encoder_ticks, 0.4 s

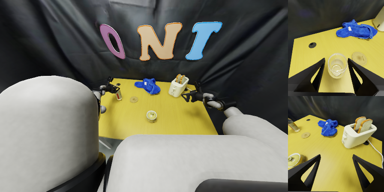R joints 21 54 23 -132 45 38 -18, 526 -281 232, 78 36 -50, 42 -91 0, 89. L joints -31 19 11 -40 -3 -1 -51, 689 341 156, 74 -45 -50, -52 -85 0, 64. Torso joints 700. Base. Camera 62 61 679, 70 0 -72, 1 -100 0
2292,2663,2306,541,2555,2480,1847,89,1699,2261,2170,1596,2017,2037,1462,64,700,0,0,2048

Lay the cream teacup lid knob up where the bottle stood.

2292,2663,2306,541,2555,2480,1847,89,1729,2404,1949,1472,2281,2060,1537,64,700,0,0,2045
